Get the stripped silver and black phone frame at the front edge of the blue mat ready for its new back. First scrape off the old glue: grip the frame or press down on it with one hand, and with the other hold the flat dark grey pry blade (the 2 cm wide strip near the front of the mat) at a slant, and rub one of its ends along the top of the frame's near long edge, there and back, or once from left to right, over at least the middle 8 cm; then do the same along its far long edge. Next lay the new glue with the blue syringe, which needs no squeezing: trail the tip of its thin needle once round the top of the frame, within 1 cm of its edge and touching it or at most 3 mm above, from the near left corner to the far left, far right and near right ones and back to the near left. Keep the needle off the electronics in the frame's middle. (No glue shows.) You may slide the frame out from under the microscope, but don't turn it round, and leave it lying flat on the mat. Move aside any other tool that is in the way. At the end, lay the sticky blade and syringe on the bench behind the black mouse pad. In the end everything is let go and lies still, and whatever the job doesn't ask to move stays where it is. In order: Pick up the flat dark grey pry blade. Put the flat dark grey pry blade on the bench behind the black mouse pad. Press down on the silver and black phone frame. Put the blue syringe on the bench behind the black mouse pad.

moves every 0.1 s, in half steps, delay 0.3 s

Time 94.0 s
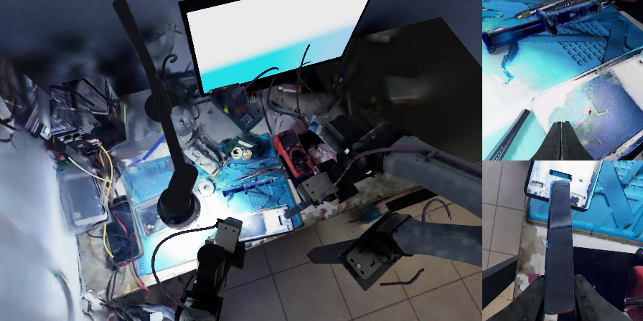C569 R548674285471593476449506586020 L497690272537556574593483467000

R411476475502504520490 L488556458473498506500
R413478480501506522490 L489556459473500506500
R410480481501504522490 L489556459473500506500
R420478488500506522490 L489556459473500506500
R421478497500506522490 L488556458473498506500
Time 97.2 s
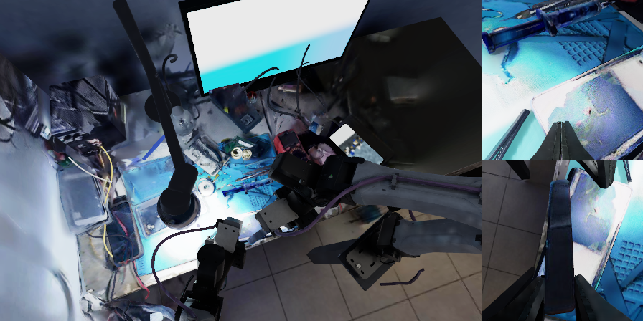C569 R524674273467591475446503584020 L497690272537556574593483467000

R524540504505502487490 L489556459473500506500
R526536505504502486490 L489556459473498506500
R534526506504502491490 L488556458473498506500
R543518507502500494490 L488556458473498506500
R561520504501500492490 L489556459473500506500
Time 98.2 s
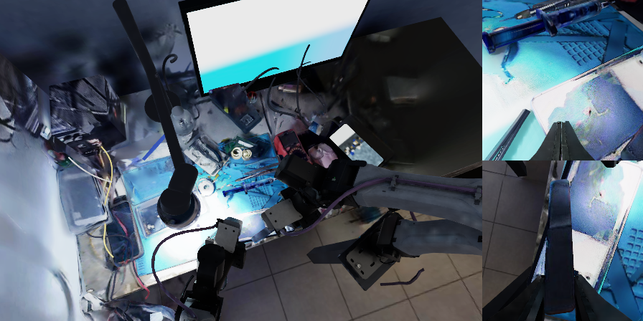C569 R529679274466591477448502585020 L497690272537556574593483467000

R579520494499498491490 L489556459473500506500
R577520493499496491490 L489556459473500506500
R576520491497496492490 L488556458473498506500
R576520491497496492490 L488556458473498506500
R575520488497496492490 L488556458473498506500
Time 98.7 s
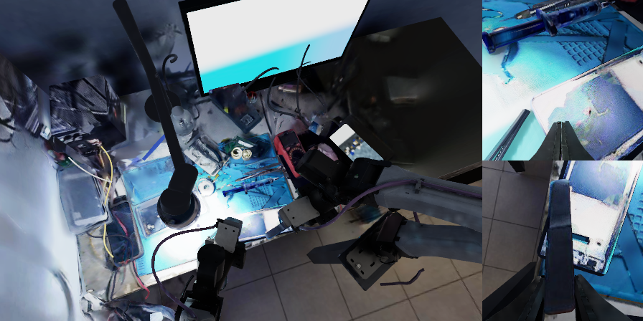C569 R538679276464591479450500587020 L497690272537556574593483467000

R573520486497494492490 L489556459473500506500
R572520483494496493490 L489556459473500506500
R571520482494496493490 L489556459473500506500
R545498486495498496490 L488556458473498506500
R517478490496498500490 L488556458473498506500
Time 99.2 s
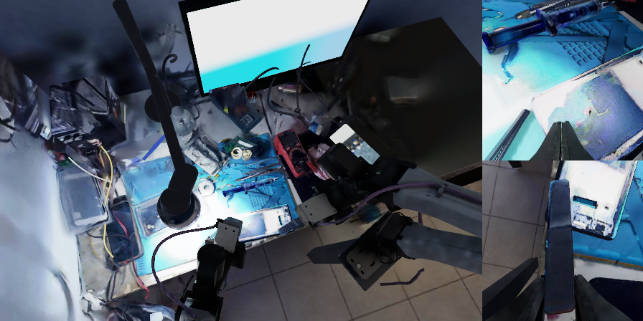C569 R548679278462591482452498588020 L497690272537556574593483467000

R480474502496498498490 L488556458473498506500
R451476518499500497490 L489556459473500506500
R435486525498502495490 L489556459473500506500
R432500528496506490490 L489556459473500506500
R429504535498506490490 L488556458473498506500
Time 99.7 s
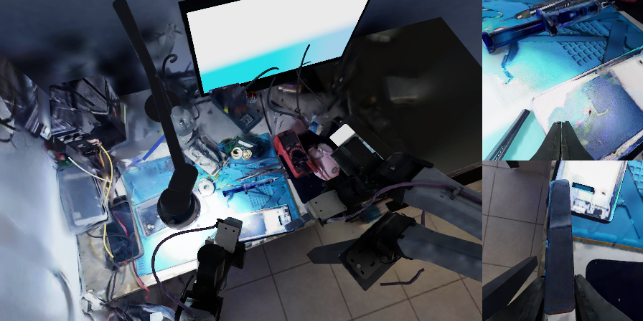C569 R549675280460590483452495588020 L497690272537556574593483467000

R431502536503506493490 L488556458473498506500
R429508539503506493490 L488556458473498506500
R430514537502504490490 L489556459473500506500
R438516534502504490490 L489556459473500506500
R448522530504502491490 L489556459473500506500
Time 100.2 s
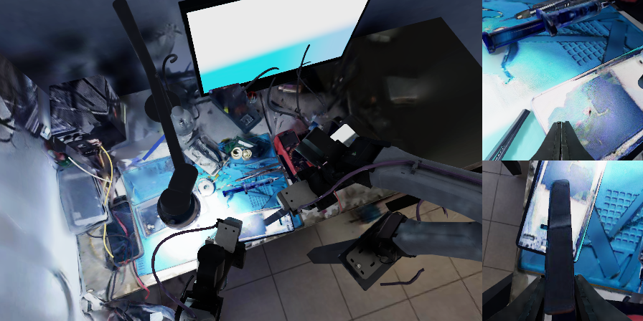C569 R533674285463590478451501587020 L497690272537556574593483467000

R459526524503502493490 L489556459473498506500
R487536514502502490490 L488556458473498506500
R511546505501502487490 L488556458473498506500
R524540499502502486490 L489556459473500506500
R528540497500502485490 L489556459473500506500
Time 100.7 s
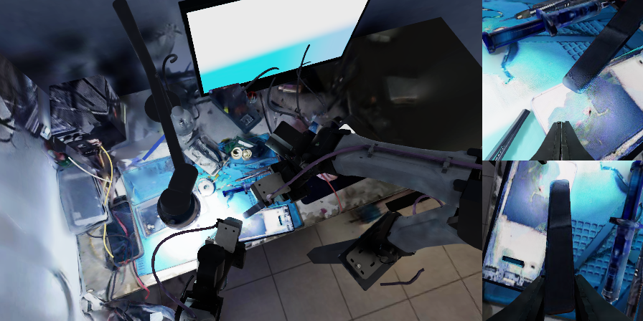C569 R521676289465591478451503587020 L497690272537556574593483467000

R536528498500500489490 L489556459473500506500
R543516501501500494490 L489556459473500506500
R558518503501500494490 L488556458473498506500
R566516502503500493490 L488556458473498506500
R572516498501498492490 L488556458473498506500
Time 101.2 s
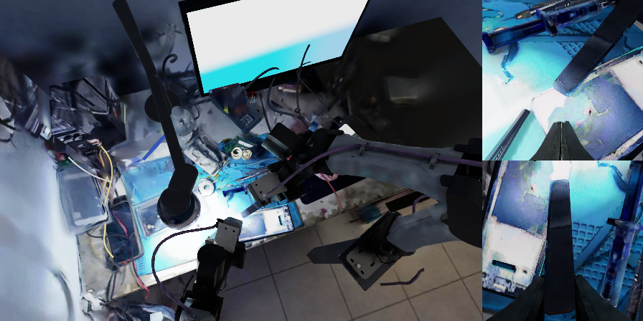C569 R520679290465591478451502587020 L497690272537556574593483467000

R577516493500498489490 L489556459473500506500
R577518493499498491490 L489556459473500506500
R577518492499498491490 L489556459473500506500
R577518492499498491490 L489556459473498506500
R576518489499498491490 L488556458473498506500
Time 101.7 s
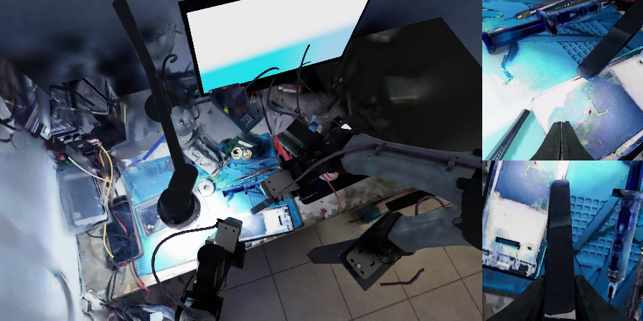C569 R529679292463591480454501589020 L497690272537556574593483467000

R575516488497496492490 L488556458473498506500
R575518488497496492490 L489556459473500506500
R573518486497496492490 L489556459473500506500
R572518483496496494490 L489556459473500506500
R572516479494496493490 L489556459473500506500
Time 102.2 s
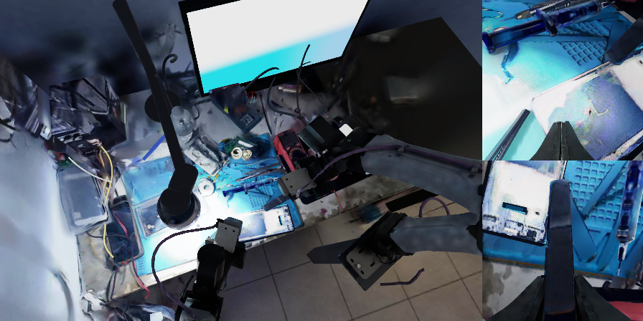C569 R539679294461590482456499590020 L497690272537556574593483467000

R572516479492498492490 L488556458473498506500
R551494478493496495490 L488556458473498506500
R531470478494494499490 L488556458473498506500
R523448488496496500490 L489556459473500506500
R521434502498498504490 L489556459473500506500
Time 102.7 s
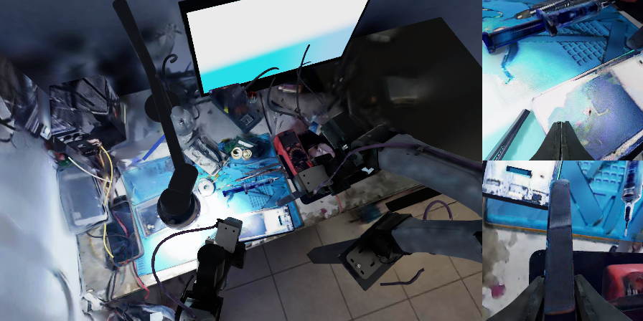C569 R549679296460590484459498591020 L497690272537556574593483467000

R520452500 L489556459473500506500
R520480484494498498490 L488556458473498506500
R516500472491496496490 L488556458473498506500
R515504476491496496490 L488556458473498506500
R513504479493496497490 L489556459473500506500
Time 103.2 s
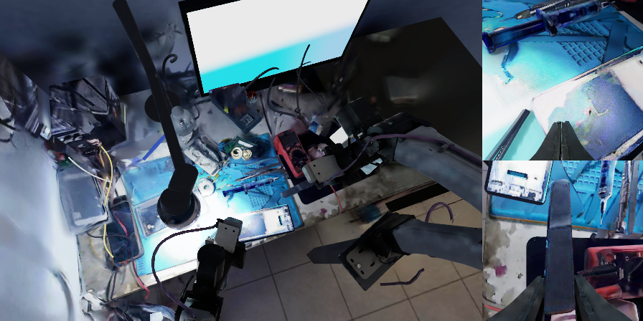C569 R550670299457589487459493591020 L497690272537556574593483467000

R512504481494496498490 L489556459473500506500
R509504484 L489556459473500506500
R507504488 L489556459473498506500
R506504492 L488556458473498506500
R505506493 L488556458473498506500
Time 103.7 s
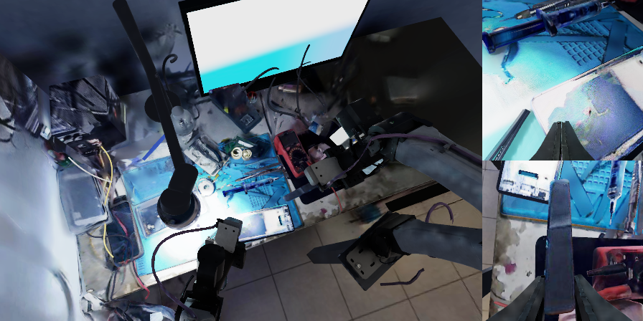C569 R551670297458589484457496590020 L497690272537556574593483467000

R502504496 L489556459473500506500
L489556459473500506500
L489556459473500506500
L489556459473498506500
L488556458473498506500
